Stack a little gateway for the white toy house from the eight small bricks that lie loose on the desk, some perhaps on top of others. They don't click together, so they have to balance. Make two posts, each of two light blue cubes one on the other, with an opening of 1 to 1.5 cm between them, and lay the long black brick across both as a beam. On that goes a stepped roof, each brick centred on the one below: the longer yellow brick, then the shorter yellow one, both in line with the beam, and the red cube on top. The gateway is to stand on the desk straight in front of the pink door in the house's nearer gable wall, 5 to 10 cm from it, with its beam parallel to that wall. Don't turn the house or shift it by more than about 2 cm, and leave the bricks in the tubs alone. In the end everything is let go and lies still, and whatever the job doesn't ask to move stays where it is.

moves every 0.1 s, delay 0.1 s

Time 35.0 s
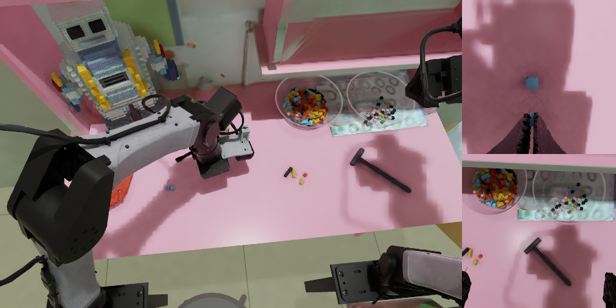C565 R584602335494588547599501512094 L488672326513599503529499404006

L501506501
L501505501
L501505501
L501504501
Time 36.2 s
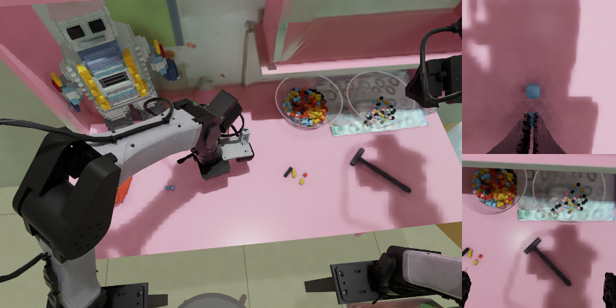C565 R584602335494588547599501512094 L488675326513599503529499404006

hold
L500500500500500500519
L500500500500500500519
L500500500500500500511
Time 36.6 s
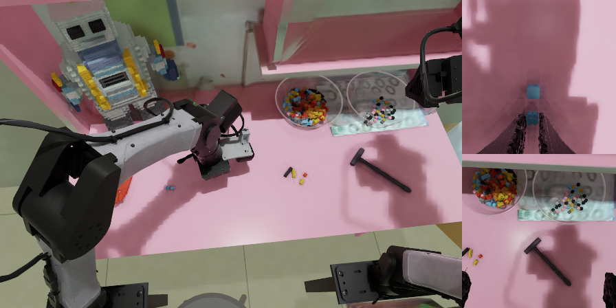C565 R584602335494588547599501512094 L488675326513599503529499404018

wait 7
L500493500
L500486500
L500476500
L500466500
L496460499501503499500
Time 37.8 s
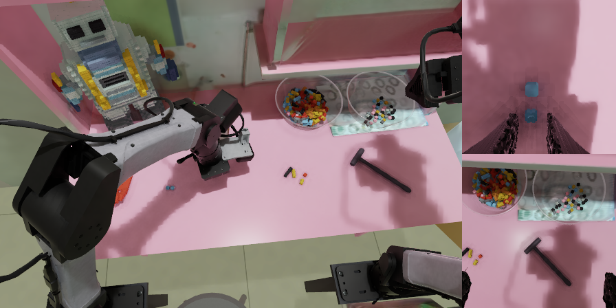C565 R584602335494588547599501512094 L488674326512599502529498404024

L490458497501507499500
L476459492501512499500
L467459490502516498500
L456466488502517498500
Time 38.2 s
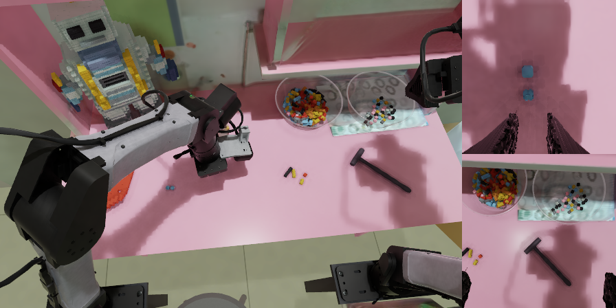C565 R584602335494588547599501512094 L485668325511599501523499403024

L450476483500518499500
L459483482499516499500
L462489482499517498500
L466492483500517497500
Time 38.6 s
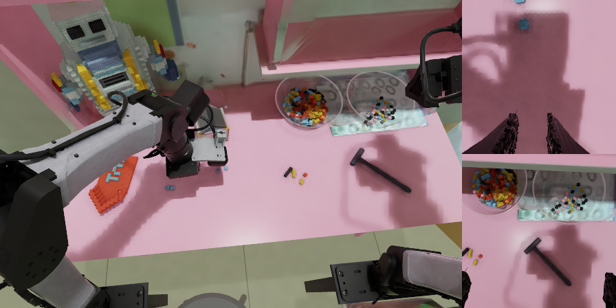C565 R584602335494588547599501512094 L471664322510599500510499400024

L467493484500516496500
L481490491501512495500
L489492495502512494500
L493495496502512494500
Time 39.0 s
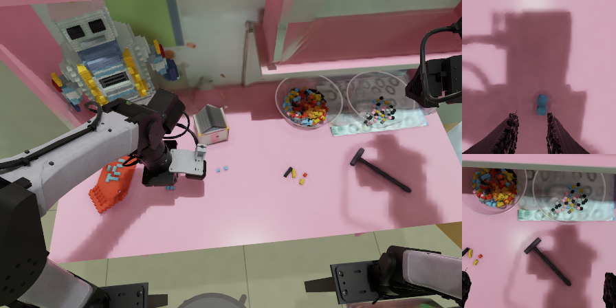C565 R584602335494588547599501512094 L461666317508600497498497400024

L492498495502511494500
L493496497502509494500
L496493499503508493500
L500490501503506493500
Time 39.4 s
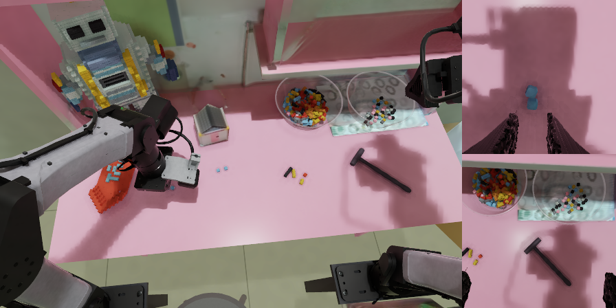C565 R584602335494588547599501512094 L457670315507600495489495401024

L502491501503506493500
L503493500503506493500
L503495499502506494500
L502496500502506494500
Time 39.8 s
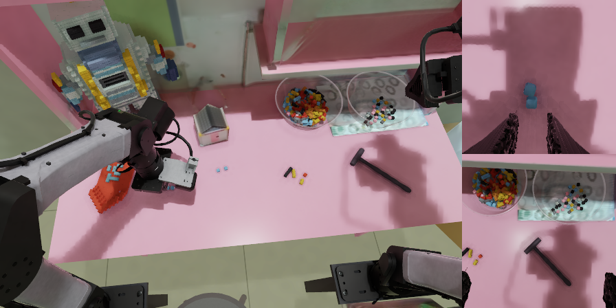C565 R584602335494588547599501512094 L456671315508600495483496401024

L503493501502504494500
L503493501501503494500
L504491500501502494500
L504491500501501494500
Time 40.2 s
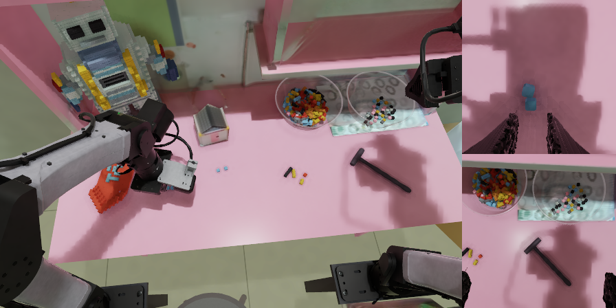C565 R584602335494588547599501512094 L455672315508600496480497402024

L504491499500500495500
L504491499500500495500
L503491499500500495500
L502492499501500496500
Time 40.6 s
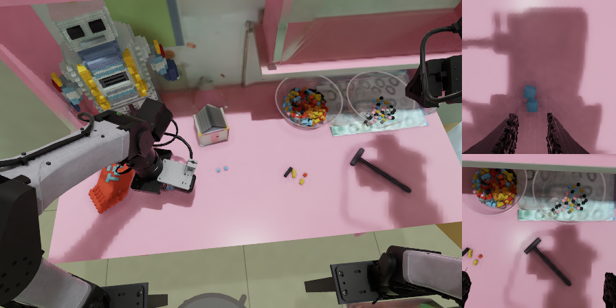C565 R584602335494588547599501512094 L456672315510599496479498402024

L501494499
L501497498
L499501497
L499502497
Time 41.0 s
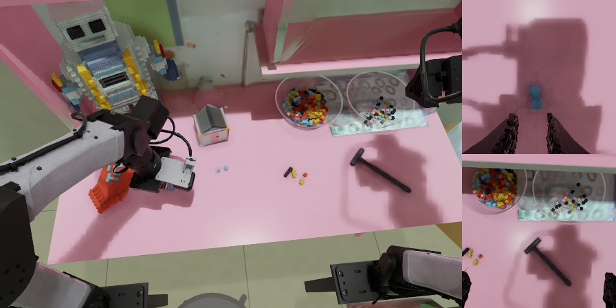C565 R584602335494588547599501512094 L457670316514599498479501402024

L499502497
L499501498
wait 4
L499505499499501501500
L499508500499502501500
L499509500
L499511501
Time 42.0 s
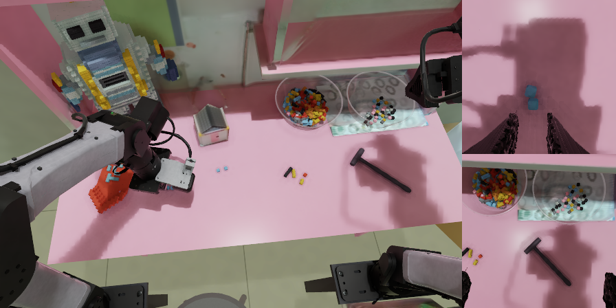C565 R584602335494588547599501512094 L456670315514599497479500402024

L499513502
L500514503
L501514505
L501513506
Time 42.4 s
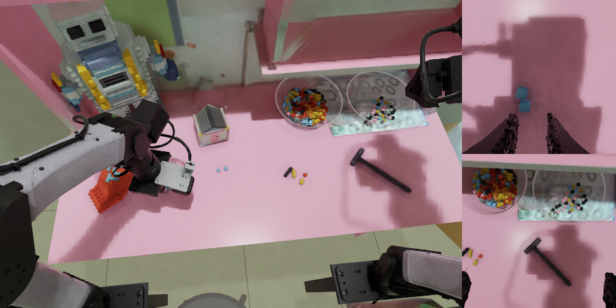C565 R584602335494588547599501512094 L456671314513599495478498402024

L501512507
L501511507
L501511507
L501511507
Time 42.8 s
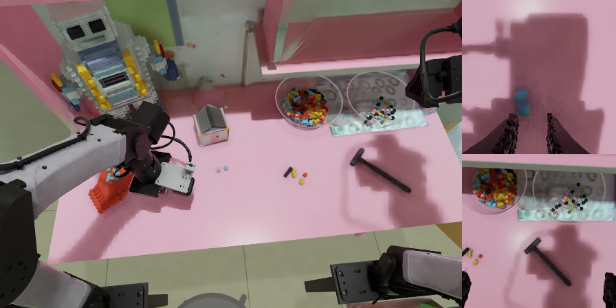C565 R584602335494588547599501512094 L456672314513599495478498402024

L501510506
L501510506
L501510506
L501509506
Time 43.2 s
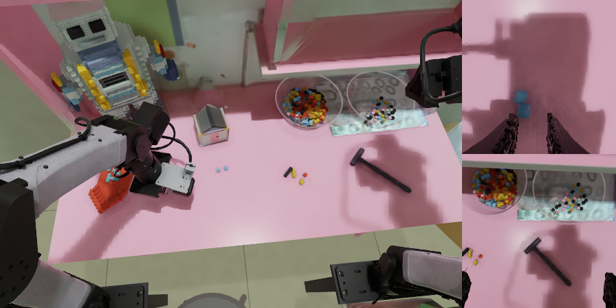C565 R584602335494588547599501512094 L456673314513599495478498402024

L501507505
L500504504
L500502503
L499501502
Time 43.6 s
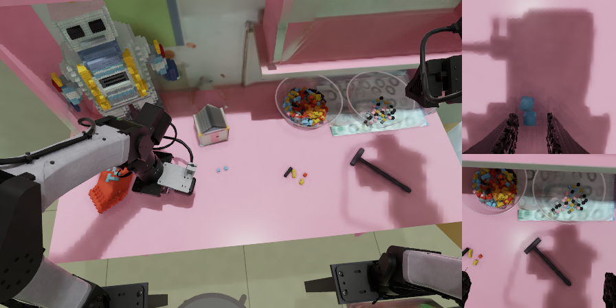C565 R584602335494588547599501512094 L457675315513599496478499403024

hold
hold
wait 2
L499500500500500501495
L499500500500501501495
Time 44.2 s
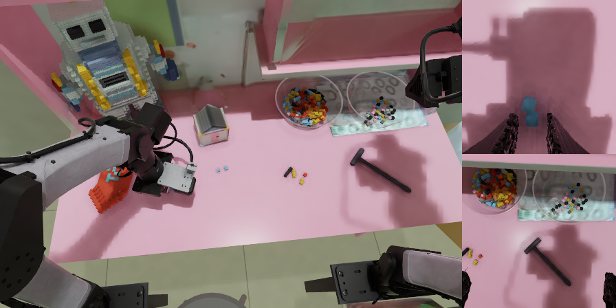C565 R584602335494588547599501512094 L456675315513599496478499403023

L499500500500501501494
L499499500500500501494
L499499500500500501494
L499499500500500500494
